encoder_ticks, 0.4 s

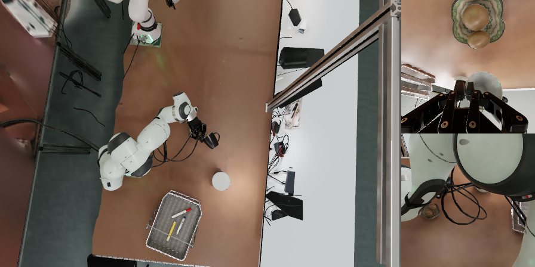R joints 16 27 32 -120 -70 102 -47, 499 229 130, 45 -62 -64, 70 69 -17, 4. Camera 498 129 1531, -1 10 -100, 99 11 0
2229,2356,2417,677,1252,3208,1516,4

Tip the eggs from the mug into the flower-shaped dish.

2192,2323,2420,671,1288,3306,1647,0
